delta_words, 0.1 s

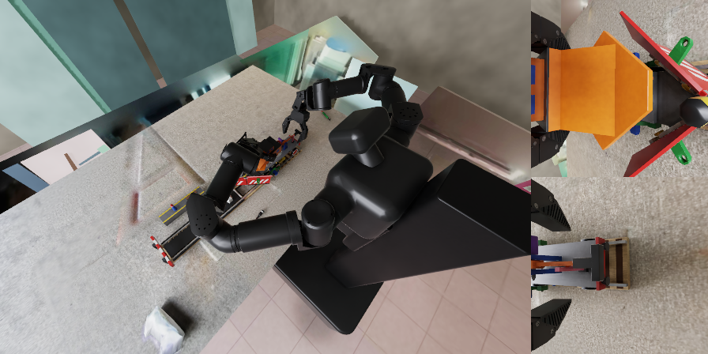R 135 876 784, -24 94 -24, 70 0 -72, 95. L 9 807 644, 50 66 55, -72 -3 70, 80. Camera 996, -1 85 52, 100 1 0

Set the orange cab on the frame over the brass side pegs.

R left 1 tipaway 0 open 1 L right 2 down 37 away 14 tipnear 1 cw 1 tipleft 3 close 42
